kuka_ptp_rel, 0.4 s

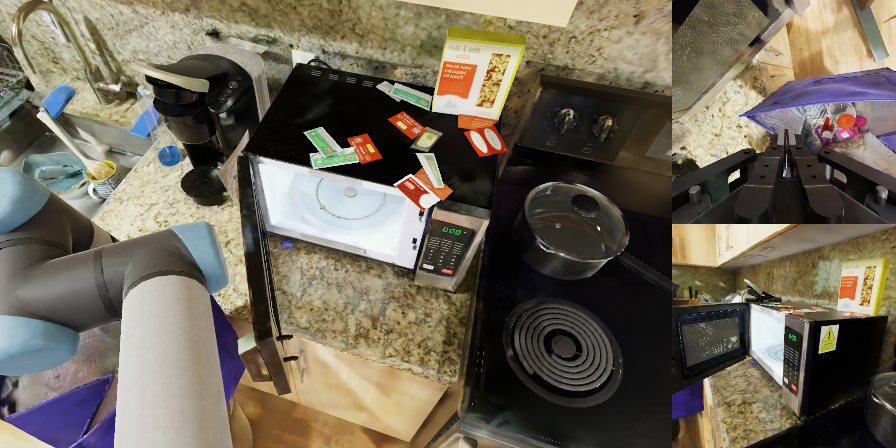R joints -158 -85 99 -111 -100 138, 470 291 269, 17 -12 -98, -88 43 -21, 1. Camera 168 -19 871, 60 3 -80, 5 -100 0

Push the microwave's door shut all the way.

PTP_REL {A1 -11.65, A2 -6.45, A3 8.30, A4 -8.29, A5 2.08, A6 -17.51}
GRIP(0.4)
